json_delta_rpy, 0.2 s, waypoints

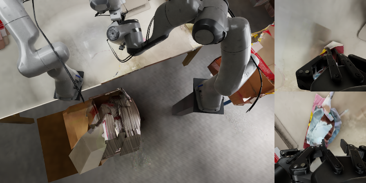R 288 114 72, 41 -9 -91, -89 18 -42, 46. L 421 168 25, -6 -8 -99, 80 -60 1, 12. Camera -304 -10 1147, 22 1 -98, 8 -100 0

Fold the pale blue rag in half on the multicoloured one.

{"right": {"position": {"x": 1.0, "y": -1.1, "z": 1.2}, "rotation": {"roll": -0.5, "pitch": -0.3, "yaw": -0.5}}, "left": {"position": {"x": 0.3, "y": 0.2, "z": 0.2}, "rotation": {"roll": 0.1, "pitch": 0.3, "yaw": 0.0}, "grip": 0.14}}
